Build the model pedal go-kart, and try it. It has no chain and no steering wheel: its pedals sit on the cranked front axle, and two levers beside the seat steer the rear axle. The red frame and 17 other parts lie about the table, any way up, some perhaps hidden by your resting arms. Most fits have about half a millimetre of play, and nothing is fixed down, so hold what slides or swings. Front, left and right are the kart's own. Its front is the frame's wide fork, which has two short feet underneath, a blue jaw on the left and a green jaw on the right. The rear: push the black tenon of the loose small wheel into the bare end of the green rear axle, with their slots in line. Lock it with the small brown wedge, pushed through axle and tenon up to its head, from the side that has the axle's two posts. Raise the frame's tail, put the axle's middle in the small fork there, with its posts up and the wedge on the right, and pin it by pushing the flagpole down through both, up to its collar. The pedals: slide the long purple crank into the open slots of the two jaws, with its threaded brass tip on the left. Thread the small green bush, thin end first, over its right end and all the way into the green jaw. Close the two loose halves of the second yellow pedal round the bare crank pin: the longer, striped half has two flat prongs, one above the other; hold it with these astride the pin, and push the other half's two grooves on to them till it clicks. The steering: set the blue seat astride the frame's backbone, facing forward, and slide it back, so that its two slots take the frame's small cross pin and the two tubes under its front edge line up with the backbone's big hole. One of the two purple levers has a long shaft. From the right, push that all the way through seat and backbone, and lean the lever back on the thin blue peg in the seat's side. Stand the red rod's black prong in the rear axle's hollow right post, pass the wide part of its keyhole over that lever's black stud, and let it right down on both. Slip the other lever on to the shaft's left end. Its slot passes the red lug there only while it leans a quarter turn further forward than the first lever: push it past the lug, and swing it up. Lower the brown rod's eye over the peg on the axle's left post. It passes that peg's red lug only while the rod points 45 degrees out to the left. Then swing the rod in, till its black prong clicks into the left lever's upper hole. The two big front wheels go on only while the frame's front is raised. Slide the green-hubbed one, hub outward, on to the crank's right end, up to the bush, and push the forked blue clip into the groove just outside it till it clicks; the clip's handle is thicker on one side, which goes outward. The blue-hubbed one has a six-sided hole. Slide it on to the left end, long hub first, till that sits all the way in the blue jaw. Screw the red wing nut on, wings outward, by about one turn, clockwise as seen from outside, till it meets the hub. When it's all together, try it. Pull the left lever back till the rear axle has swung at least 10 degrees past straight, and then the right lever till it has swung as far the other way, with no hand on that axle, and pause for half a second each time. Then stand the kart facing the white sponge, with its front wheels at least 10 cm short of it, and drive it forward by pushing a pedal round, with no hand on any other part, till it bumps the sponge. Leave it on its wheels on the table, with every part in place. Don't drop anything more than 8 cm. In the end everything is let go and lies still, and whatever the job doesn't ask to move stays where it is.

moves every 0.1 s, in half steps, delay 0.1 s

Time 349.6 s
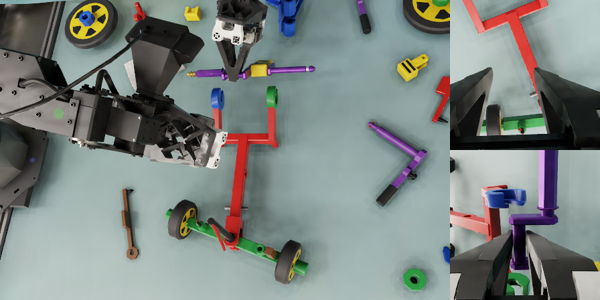C563 R462660350465567434512572568009 L457636314518594530590497456033

R497484494 L513534493510478499500
R497484492 L511530493510478497500
R497484494 L510530495510480497500
R497484494 L508524495510482497500
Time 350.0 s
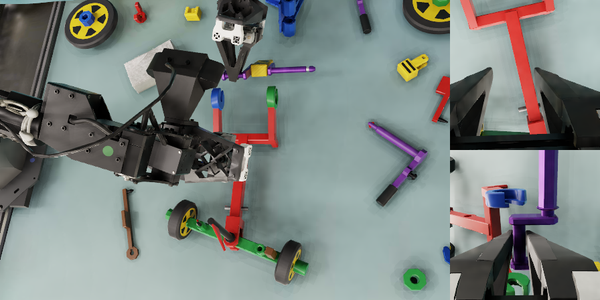C563 R462660350465567434512572568009 L460647312512592537595500470033

R499484494 L506520496510482497500
R499484494 L506518497510484497500
R497486494 L504514498508486495500
R498484496 L504514500508488495500
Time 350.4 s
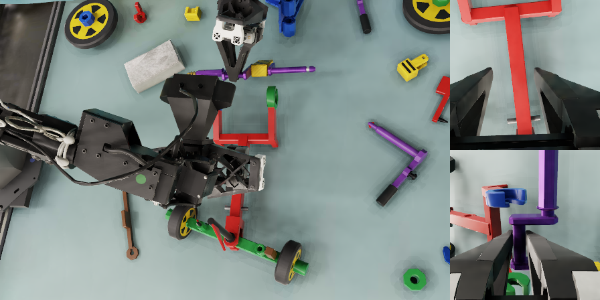C563 R463660350465567434512572568009 L461655311507590542598501481033

R498484496 L504510502506490496500
R498486496 L502498502506494496500
R497484494 L501492506504496496500
R498486496 L501492506
